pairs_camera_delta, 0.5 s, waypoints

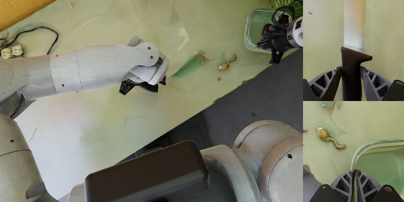R 363 -181 771, -23 -2 97, 22 -98 3, 2. L -64 -78 767, -19 2 98, 52 -85 12, 29. Camera 812, 0 -16 -99

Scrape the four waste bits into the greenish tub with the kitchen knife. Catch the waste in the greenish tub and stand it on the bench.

R: position x=+0 y=+0 z=+0 rotation rx=-0.1 ry=+0.0 rz=+0.0 grip=-2 | L: position x=+35 y=+6 z=-6 rotation rx=+4.9 ry=+7.5 rz=+20.6 grip=-29
